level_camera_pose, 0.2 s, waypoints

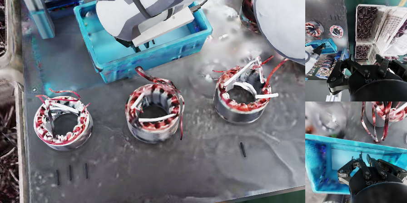R -56 802 557, -2 100 -2, -87 -3 -49, 24. L -426 462 250, -12 88 45, -97 -1 -24, 88. Camera 856, -3 89 45, 100 3 0
R486700389498600498413497451024 L393615313488588545403499476088

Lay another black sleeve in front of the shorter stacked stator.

R485707391500600500414499449024
